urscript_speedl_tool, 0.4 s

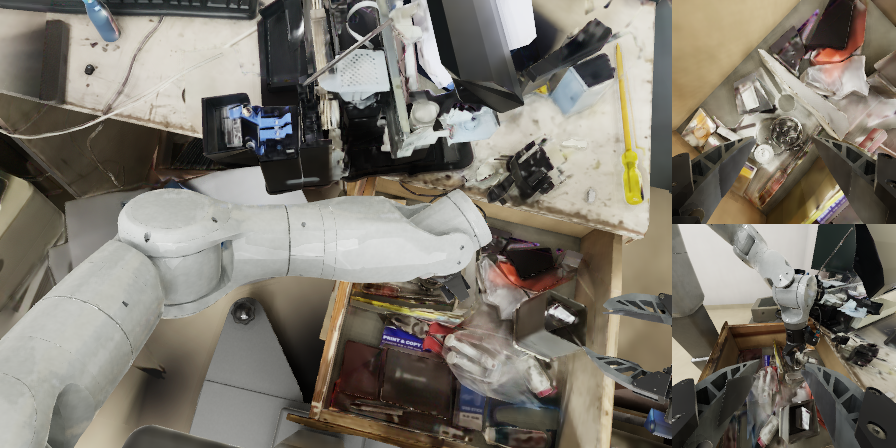R 317 651 81, -79 47 39, 44 -1 90, 55. L 164 890 219, 15 99 9, 51 0 -86, 68. Camera 786, 0 95 31, 100 0 0

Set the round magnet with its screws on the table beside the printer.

speedl(in_tool([0.000, 0.000, 0.000, 0.00, 0.00, 0.00]), a=5) # right
rq_move(75) # right
speedl(in_tool([-0.006, -0.005, 0.050, 0.01, 0.00, 0.00]), a=5) # left
rq_move(31) # left
